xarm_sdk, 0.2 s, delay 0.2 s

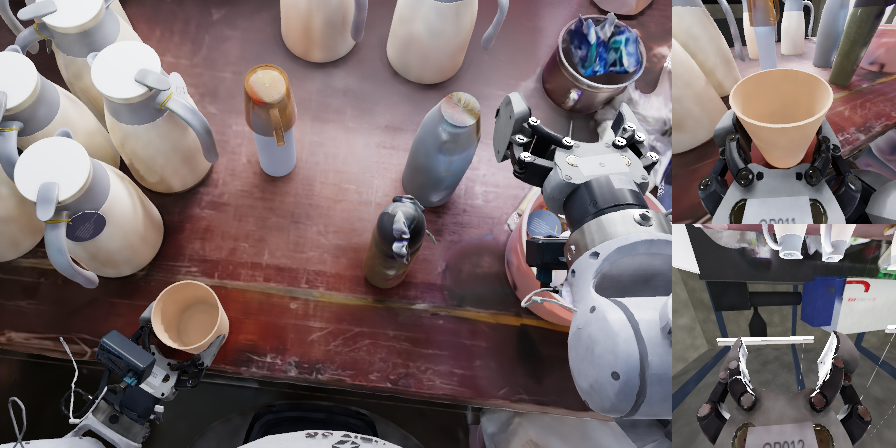R 441 -158 433, 93 13 -33, -14 99 -1, 103. L 268 221 74, 91 -41 -3, -41 -91 0, 93. Camera 142 26 874, 34 1 -94, 12 -99 3
right.set_servo_cartesian([440.6, -158.1, 432.6, -178.8, 70.6, -171.0])
right.set_gripper_position(691)
left.set_servo_cartesian([268.3, 220.9, 73.7, 176.5, -88.2, -20.5])
left.set_gripper_position(626)

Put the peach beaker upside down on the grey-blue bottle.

right.set_servo_cartesian([440.8, -179.0, 445.2, -181.0, 71.6, -171.8])
right.set_gripper_position(698)
left.set_gripper_position(352)
